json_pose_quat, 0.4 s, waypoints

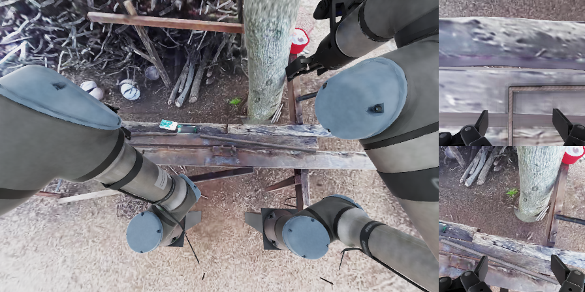R 446 -224 410, 41 5 -91, 21 -98 4, 88. L 402 547 25, -1 0 -100, 4 -100 0, 87. Camera 76 9 754, 38 2 -93, 3 -100 -2
{"right": {"position": [0.446, -0.224, 0.410], "rotation": [0.002, -0.972, -0.108, -0.209], "gripper": 0.088}, "left": {"position": [0.402, 0.547, 0.025], "rotation": [0.000, 1.000, 0.018, -0.003], "gripper": 0.087}}

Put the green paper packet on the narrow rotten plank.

{"right": {"position": [0.537, -0.072, 0.363], "rotation": [0.003, -0.952, -0.266, -0.151]}, "left": {"position": [0.402, 0.547, 0.026], "rotation": [0.000, 1.000, 0.017, -0.003]}}
